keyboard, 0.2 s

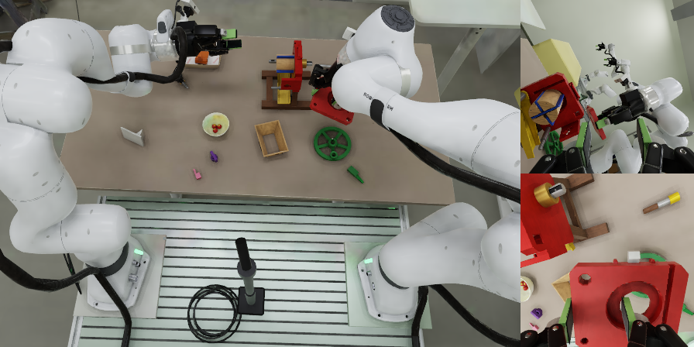R 183 879 595, -24 96 14, 92 27 -30, 57. L -57 824 737, 98 -19 -5, -20 -94 -27, 58. Camera 1076, 1 92 38, 100 -1 0

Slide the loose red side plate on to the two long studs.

R> a9 r26 w16 i4 q3 j6 x40 L> d4 r14 w9 i5 e1 l3 x5
